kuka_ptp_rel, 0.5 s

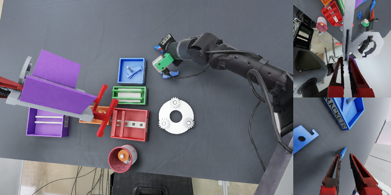R joints 21 143 -93 -10 -36 -88, 563 -157 69, 34 55 -76, 57 52 63, 20. L joints -64 137 -67 -46 63 -123, 343 82 433, -20 -65 -74, 85 -49 20, 12. Camera 297 -210 676, 13 19 -97, 1 -98 -19

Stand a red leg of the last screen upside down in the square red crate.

R: PTP_REL {A1 2.83, A2 5.04, A3 -14.61, A4 47.18, A5 -19.62, A6 -13.06}
R: GRIP(30.4)
L: PTP_REL {A1 -0.34, A2 0.20, A3 0.14, A4 -0.29, A5 0.11, A6 -0.19}
L: GRIP(0.0)
